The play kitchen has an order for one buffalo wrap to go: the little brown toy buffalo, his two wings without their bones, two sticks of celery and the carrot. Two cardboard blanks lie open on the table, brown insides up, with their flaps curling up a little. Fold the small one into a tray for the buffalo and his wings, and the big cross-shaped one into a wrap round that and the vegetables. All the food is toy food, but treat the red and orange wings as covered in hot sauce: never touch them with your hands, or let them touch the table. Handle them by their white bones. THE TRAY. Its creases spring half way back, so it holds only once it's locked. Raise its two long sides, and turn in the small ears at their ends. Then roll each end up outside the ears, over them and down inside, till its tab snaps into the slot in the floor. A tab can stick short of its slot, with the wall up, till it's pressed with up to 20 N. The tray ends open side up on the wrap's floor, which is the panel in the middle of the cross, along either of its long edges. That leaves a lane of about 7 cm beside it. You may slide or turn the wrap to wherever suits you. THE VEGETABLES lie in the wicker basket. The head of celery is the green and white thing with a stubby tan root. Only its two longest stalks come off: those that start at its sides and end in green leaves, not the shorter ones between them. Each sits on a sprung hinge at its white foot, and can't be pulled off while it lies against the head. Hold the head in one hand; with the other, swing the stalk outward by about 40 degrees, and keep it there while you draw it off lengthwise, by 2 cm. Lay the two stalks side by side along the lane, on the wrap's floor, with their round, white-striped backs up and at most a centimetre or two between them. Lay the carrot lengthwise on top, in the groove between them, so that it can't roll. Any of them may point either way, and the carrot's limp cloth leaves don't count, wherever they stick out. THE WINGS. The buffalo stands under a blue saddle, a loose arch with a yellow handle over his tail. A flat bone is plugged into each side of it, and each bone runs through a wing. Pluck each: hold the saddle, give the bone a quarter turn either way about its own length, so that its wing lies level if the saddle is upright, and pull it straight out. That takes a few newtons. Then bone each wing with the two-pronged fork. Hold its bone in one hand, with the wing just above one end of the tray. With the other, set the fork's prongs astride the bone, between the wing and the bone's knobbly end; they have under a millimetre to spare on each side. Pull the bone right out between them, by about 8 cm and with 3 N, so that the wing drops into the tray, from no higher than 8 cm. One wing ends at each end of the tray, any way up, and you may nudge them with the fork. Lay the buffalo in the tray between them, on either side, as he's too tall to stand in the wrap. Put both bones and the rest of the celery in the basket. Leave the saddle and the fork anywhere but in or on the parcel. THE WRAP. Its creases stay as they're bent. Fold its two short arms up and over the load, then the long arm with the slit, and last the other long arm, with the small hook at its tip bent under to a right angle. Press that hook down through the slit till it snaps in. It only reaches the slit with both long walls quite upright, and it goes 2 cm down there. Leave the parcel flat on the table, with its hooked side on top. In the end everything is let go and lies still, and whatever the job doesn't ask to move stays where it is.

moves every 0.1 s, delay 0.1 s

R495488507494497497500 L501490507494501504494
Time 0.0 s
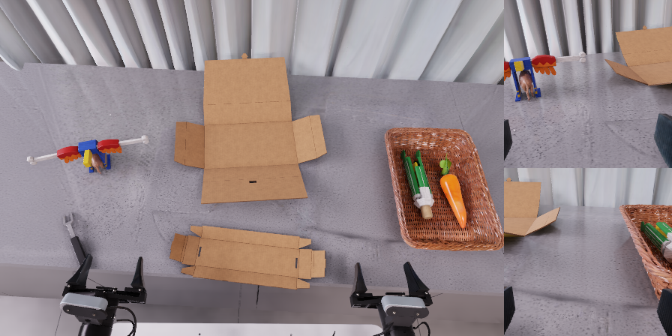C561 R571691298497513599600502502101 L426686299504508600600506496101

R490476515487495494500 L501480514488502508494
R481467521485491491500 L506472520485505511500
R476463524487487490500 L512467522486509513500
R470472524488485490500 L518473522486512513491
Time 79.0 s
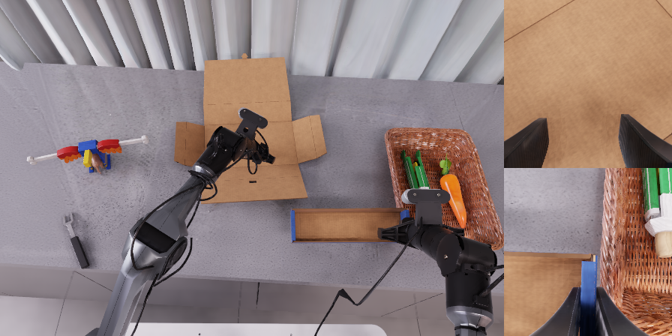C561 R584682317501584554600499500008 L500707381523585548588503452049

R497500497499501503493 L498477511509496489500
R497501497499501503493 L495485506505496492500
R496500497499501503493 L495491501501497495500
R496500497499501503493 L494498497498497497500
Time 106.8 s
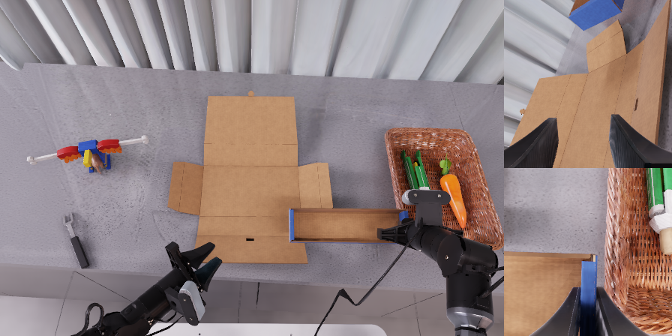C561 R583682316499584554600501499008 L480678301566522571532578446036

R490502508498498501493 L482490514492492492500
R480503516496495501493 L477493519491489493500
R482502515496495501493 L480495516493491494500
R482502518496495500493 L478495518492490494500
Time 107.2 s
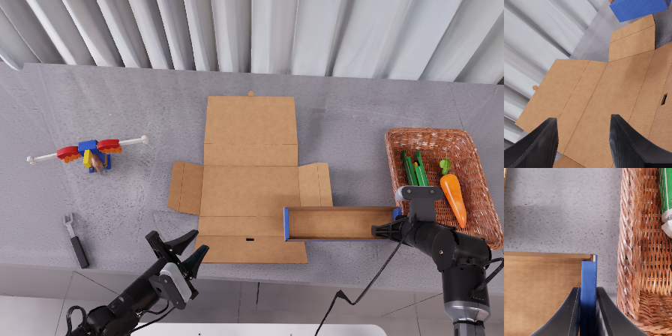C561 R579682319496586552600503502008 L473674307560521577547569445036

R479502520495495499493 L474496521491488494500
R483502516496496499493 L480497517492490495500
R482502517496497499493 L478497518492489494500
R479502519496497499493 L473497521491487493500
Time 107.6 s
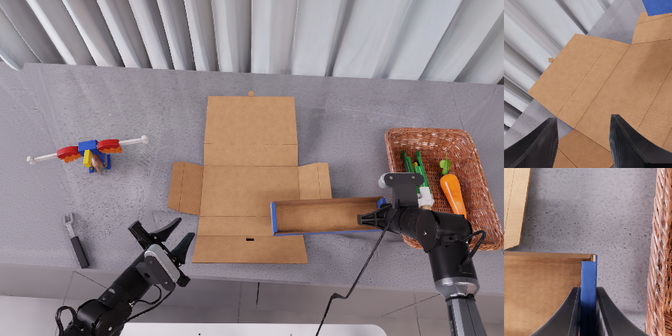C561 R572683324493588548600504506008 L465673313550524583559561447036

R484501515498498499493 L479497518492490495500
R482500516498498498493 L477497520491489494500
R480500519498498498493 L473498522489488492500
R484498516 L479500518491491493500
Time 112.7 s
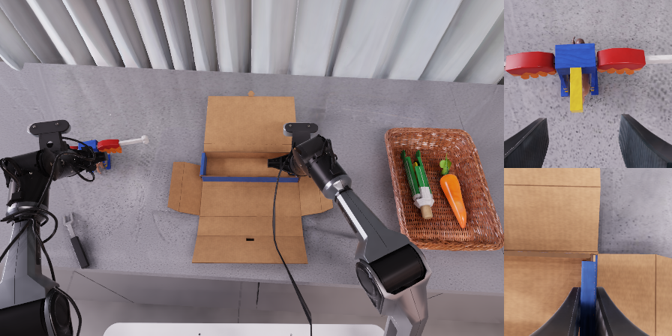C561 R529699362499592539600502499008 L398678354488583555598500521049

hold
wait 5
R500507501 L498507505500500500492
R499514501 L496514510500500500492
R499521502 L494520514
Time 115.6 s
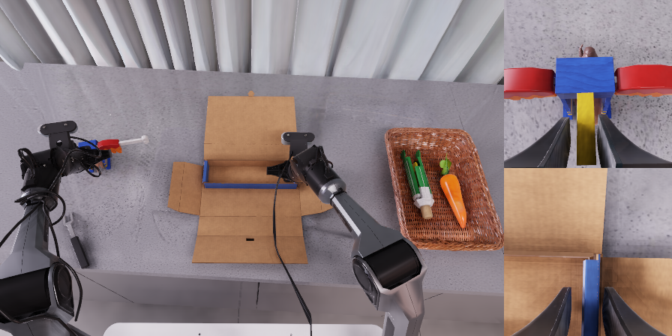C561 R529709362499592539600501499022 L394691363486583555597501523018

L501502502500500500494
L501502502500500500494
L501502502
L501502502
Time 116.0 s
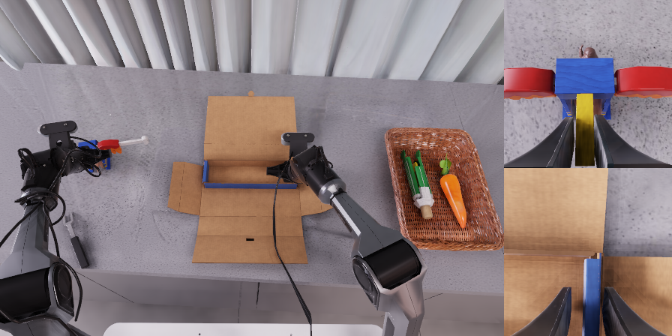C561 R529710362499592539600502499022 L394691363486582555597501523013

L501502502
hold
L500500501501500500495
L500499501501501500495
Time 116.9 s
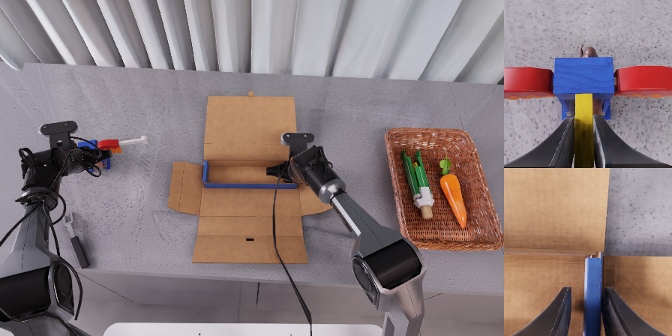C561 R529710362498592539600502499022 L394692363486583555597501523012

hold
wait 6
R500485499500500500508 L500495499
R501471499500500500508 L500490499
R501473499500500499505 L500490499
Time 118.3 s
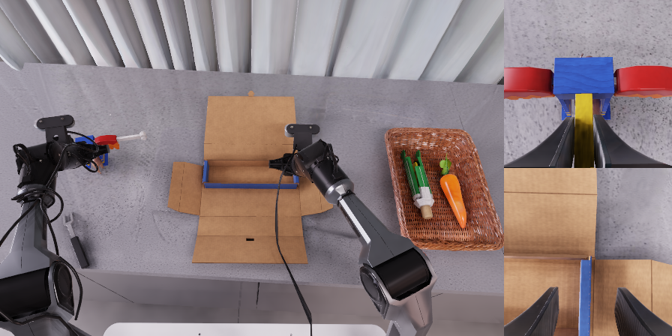C561 R530697362498589546600503499039 L394686364486583555597501523012

R468479496500504522500 L501455495
R463481494497504524500 L501455495
R462477495496504526500 L512470492502504495490
R462474496496504526500 L522487489505510491490
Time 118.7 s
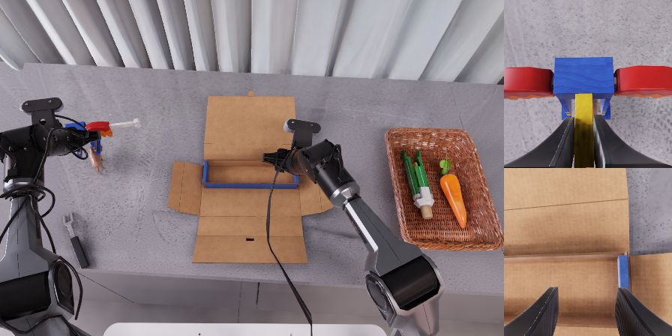C561 R521691360482587546597523494039 L394672364486582556598501522012

R462473496495503527500 L530497487507514489490
R463473495494503527500 L533497487510515488490
R463473495493503527500 L532493489512514490490
R463472494493502527500 L531492490514512490490
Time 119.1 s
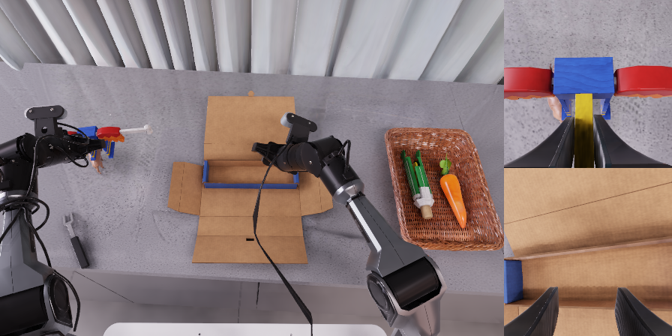C561 R511685359461582543587548488039 L402672360503580560599490508012

R463472494492502527500 L530492490514510491490
R462472493491502527500 L530493489514509491490
R462471493490501527500 L530494489514508491490
R461471493489501527500 L530495489514507491490
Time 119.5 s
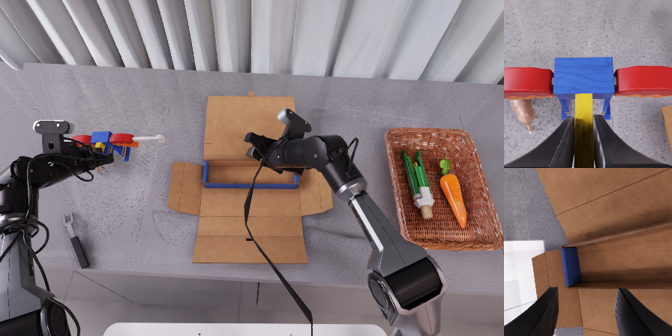C561 R501677356442572538572567481039 L411672355516571569598483494012

R462473493488500527500 L530496489514506491490
R462473492487499527500 L531496489514506491490
R463473493487499526500 L523495493510504492490
R464472493488499525500 L514494498506502494490
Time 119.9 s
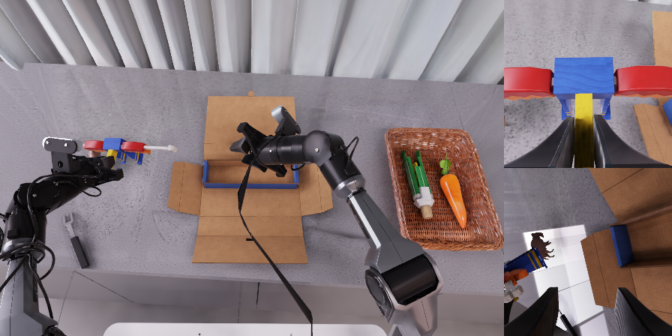C561 R491670355427560532553580473039 L418673351524560577597481485012

R464472492487498525500 L510494501502501494490
R463471491487497525500 L510496501501501494490
R464472491487497523500 L511497500500502493490
R466474490488496521500 L510497500500502493490
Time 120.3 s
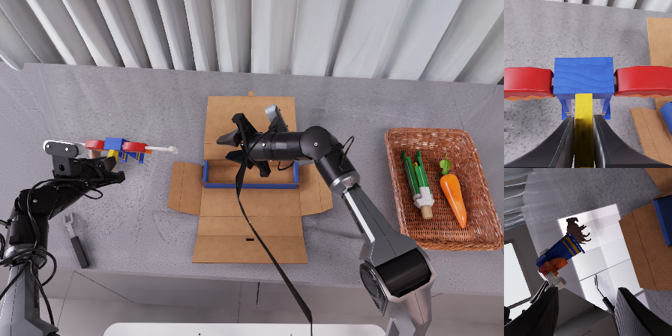C561 R482665354416546527535586463039 L418672351523557579597482484012

R470476490490496519500 L510497500500502493490
R478480491493497515500 L510497500500502493490
R481481491493497513500 L510497500500502493490
R481481491494496512500 L510497500500502493490
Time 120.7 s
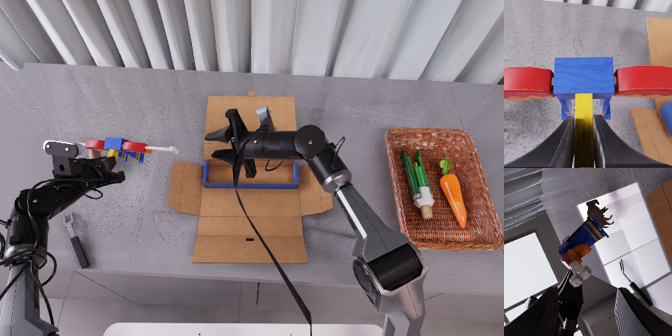C561 R476661354410537523524587457039 L418672351523557579597482484012

R481482491494496512500 L510497500500502493490
R481482490494496512500 L510497500500502493490
R482481489494496512500 L509498500500501494490
R483480489494496512500 L506500500500501496490
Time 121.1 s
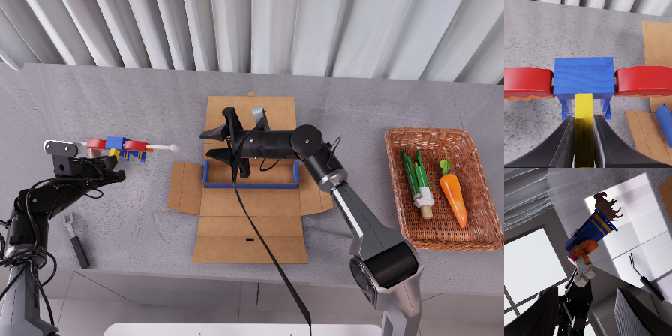C561 R473660353408533522520586454039 L420671351526556579596478484012

R483481490494496512500 L504500500
R486482491475501514500 L503501500
R488484491456507516500 L503501499
R490485491442510518500 L503501499
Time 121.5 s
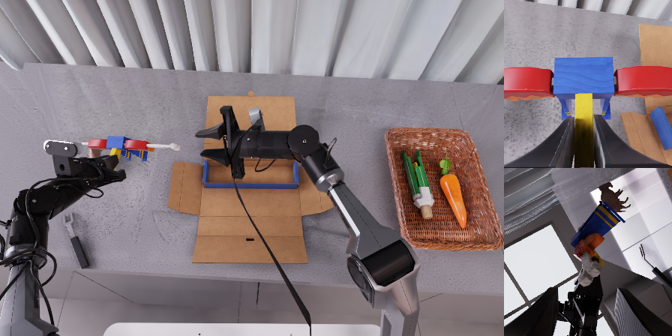C561 R471659353407530520513581442039 L420671351527555579596477484012

R491485491438511518500 L503502499
R491485491456507515500 L503502499
R491485491475502511500 L503501499
R491485491490498508500 L503501500
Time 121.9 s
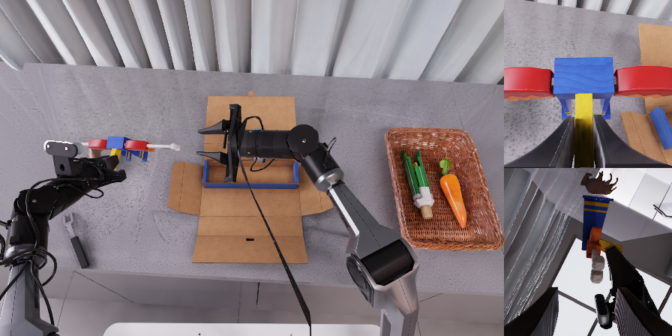C561 R471659353407530520493540409039 L420671351527555579596477484012

R491485491495497507500 L503501500
R491486491497497507500 L503501500
R491487490497496507500 L503501500
R491487490497496507500 L503501500
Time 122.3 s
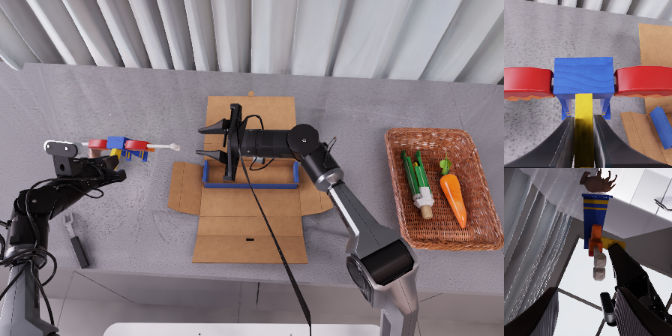C561 R471658353407529521491537407039 L420671351527555579596477484012

R492487490497496507500 L503501500
R492488490497496507500 L502501499
R491488490497496507500
R492488490497496506500
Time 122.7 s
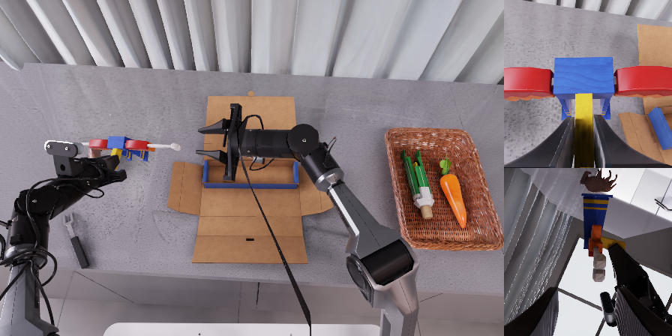C561 R471658353407529521491537408039 L421671351527555579596476484012

R492488490496496506500
R492488490496496507500
R492488490496496507500
R492488490497496506500
R492488490497496506500
R492488490497496506500
R492488490497496506500
R491488490497496506500
R492488490497496506500
R492488490497496506500
R492488490497496506500
R492488490497496506500
R492488490497496506500
R492489491497497506500
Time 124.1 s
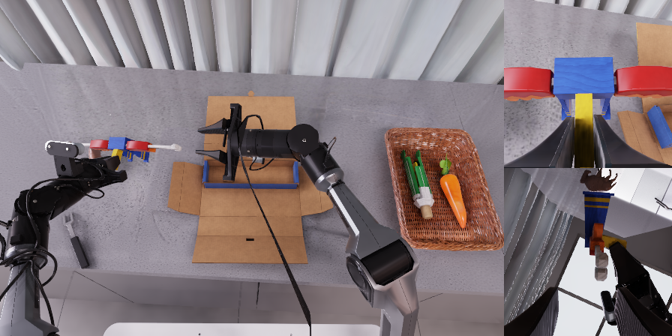C561 R470657353406528520491537407039 L421671351528555579596476483012

R494491493497497505500
R496495496498498503500
R498497497
R499497497
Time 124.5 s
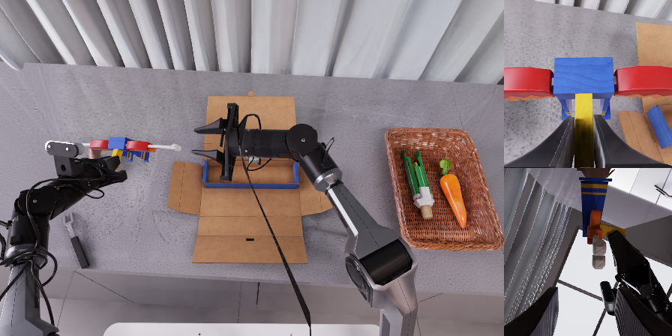C561 R469656351405525518491535407039 L421671351528555579596476483012

R499497498
R492504497500498502494
R484509497501497503495
R479514497502496504500
R478514498502497504500
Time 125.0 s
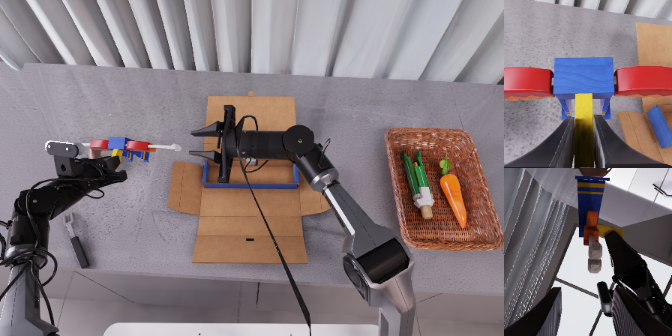C561 R466658351404524516493535407035 L421671351528555579596476483012

R485509500502498503500
R488504501501499503500
R488501501501499503500
R488498500501499503500
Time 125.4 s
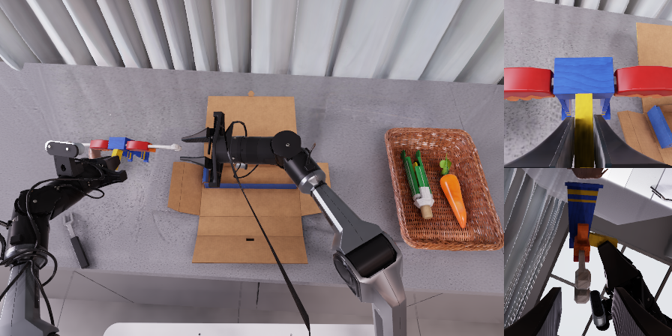C561 R461663351404522514495537407035 L421671351528555579596476483012

R491497499
R492496499
R492494500
R491494500
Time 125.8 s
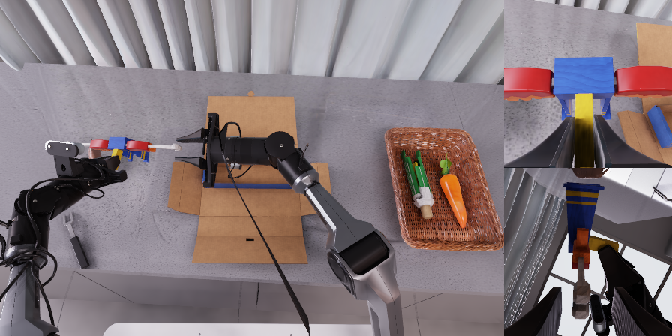C561 R458664352403521514495537407035 L421671351528555579596476483012

R491495499
R493496499
R496496499
R499495498
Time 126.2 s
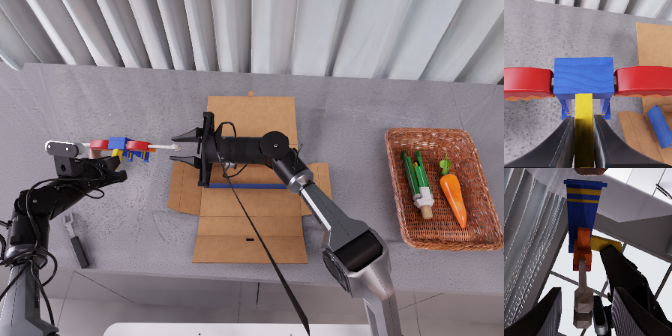C561 R455664352403520514494537407035 L421671351528555579596476483012

R500494498501500501483
R500494498501500501483
R500494498501500501492
R500494498
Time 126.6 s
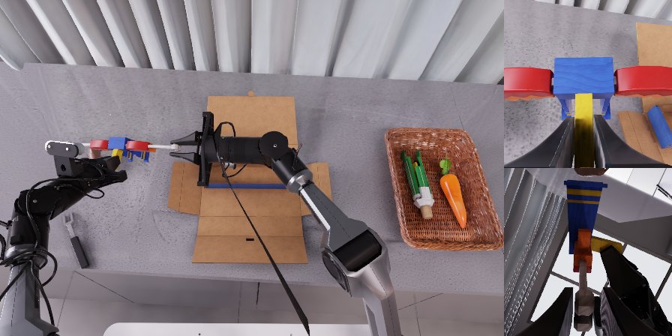C561 R455664352403521514494537407019 L421671351528555579596476483012

R500495498
R500495498
R500495498501500501494
R500495498501500501494
R500495498
R501495497
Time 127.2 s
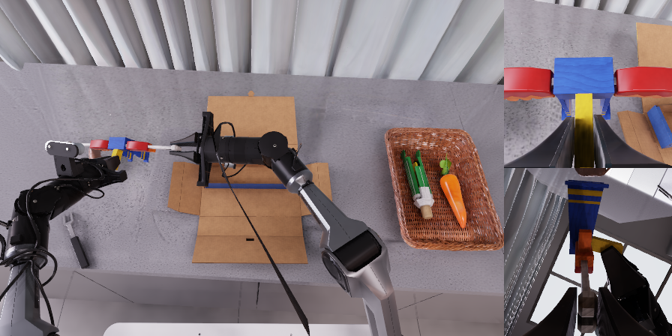C561 R455664352403521515494538408013 L421671351528555579596476483012

R501495498
R501495498
R501494497500500501495
R501494497500500501495
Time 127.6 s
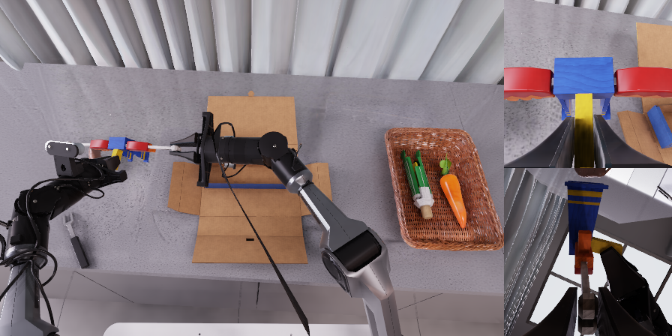C561 R455664352403521515494538408013 L421671351528555579596476483012

R501494497
R501494498
R501494497
R500494497500500501489
R500494498
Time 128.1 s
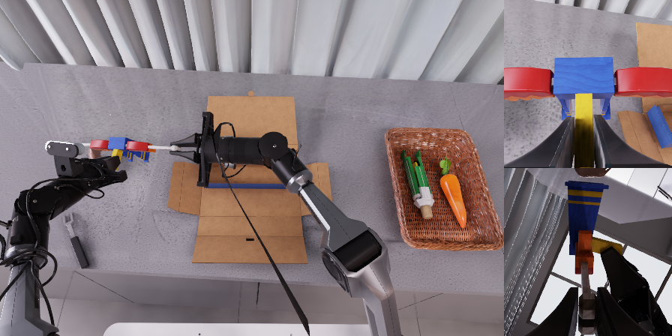C561 R455664352403521515494538408012 L421671351528555579596476483012

R501494498
R501494498
R500494498
R500494498
R501494497
R500494497
R500494498
R500494498
R500494497
R500494498
R501494498
R500492497500501499490
R499490496500502498490
R499490496522498495490
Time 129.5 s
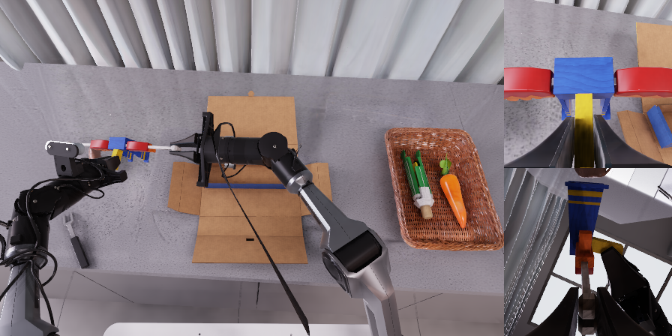C561 R455664352404521515493537407011 L421671351528555579596476483012

R499491496543493493490
R500492497559489491490
R500493497565487490490
R500493497566486490490
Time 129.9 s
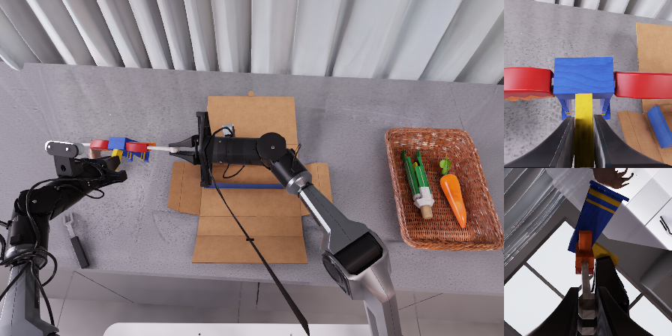C561 R455664352404523517505572431011 L421671351528555579596476483012

R500492496567486490490
R500492495567486490490
R500492495567486490490
R500493495546490493490
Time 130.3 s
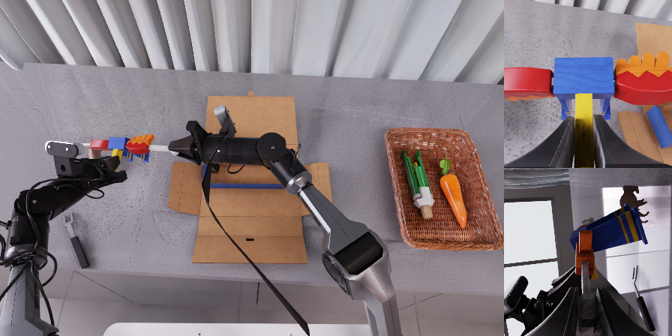C561 R455664353404522518522597498011 L421671351528555579596476483012

R500495494525494497490
R503493496511497499490 L495501502500498501490
R506490497507498500490 L490501503500497502490
R511489498506499500490 L487502504500496503490
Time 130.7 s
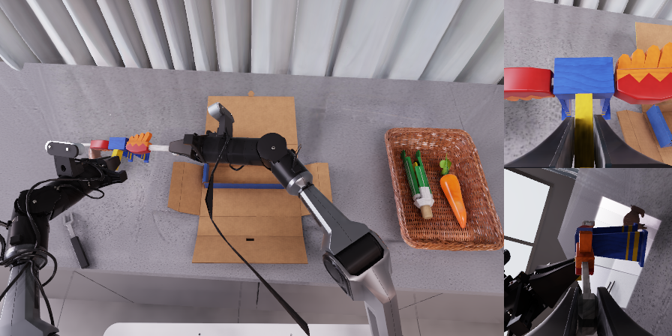C561 R455663354404522518527592529011 L421671351528555579595476483012

R514487496507498500490 L485502504500495503490
R517487496508498500490 L486502504501495503490
R518487496508498501490 L486501504501495503490
R517488496501499502490 L486501504501496502490
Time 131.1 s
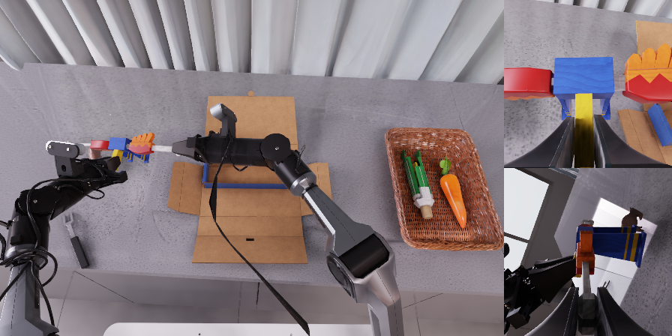C561 R458663353404522519528589535011 L421671351528555578596477483012

R517488496495500503490 L486501504500495502490
R512490497494500503490 L490502503500497502490
R510494498491500502490 L495503502
R510496498489500502490 L496503502
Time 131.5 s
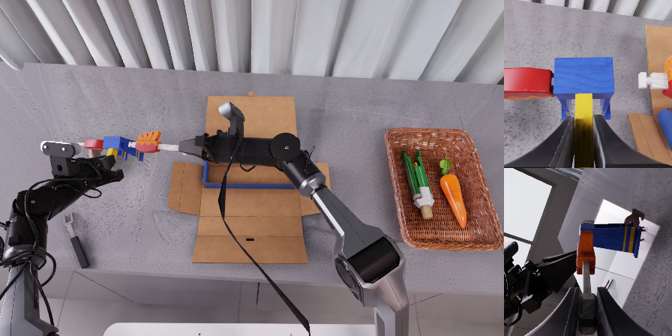C561 R461660352404521519526591533011 L418671351524555580597478486012

R509496498490500502490 L497502502
R510496498498499501490 L497503502
R511497497505498500490 L496503502
R509497498506498500490 L496502502
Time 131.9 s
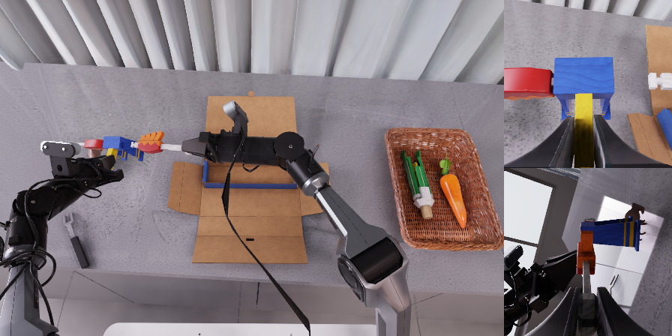C561 R463660352404521518525593526011 L418671351524555580597478486012

R507496498504499500490 L497502502
R505496499 L497503502
R504496499 L497502502
R503498500 L496502502
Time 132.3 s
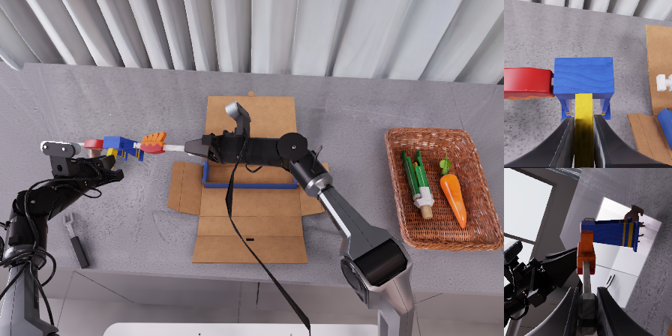C561 R465659351404521518526592530011 L418671351524555580597478486012

R503498500 L496503502
R503498500 L497502502
R503498500 L497502502
R503498500 L497503502
R503498500 L496502502
R503498500 L496502502
R502498499 L497502502
L497502502
L497503502
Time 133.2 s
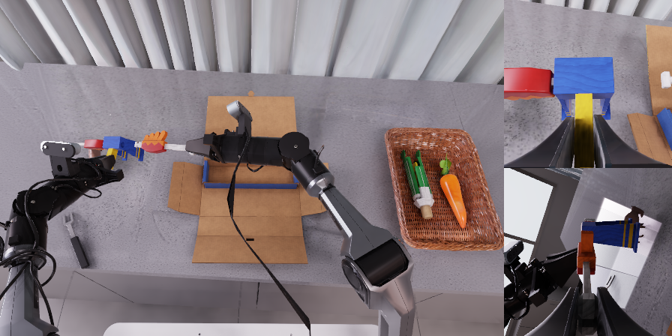C561 R465659351404521518526592531011 L418671351524555580597478486012

L497502502
L497502502
L496502502
L496502502
L497502502
L497502502
L497502502
L496502502
L497502502
L497502502
L497503502
L498501503496494497490
L499500503492490492490
L500498504490486489490
L501497504490485489490
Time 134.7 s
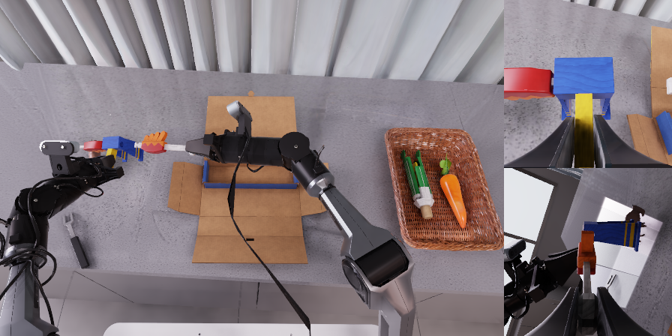C561 R465659351404521518525592531011 L418671351522558579596473494012

L502497504491484490490
L502497504491484490490
L502496504493483491490
L501495505494482492490
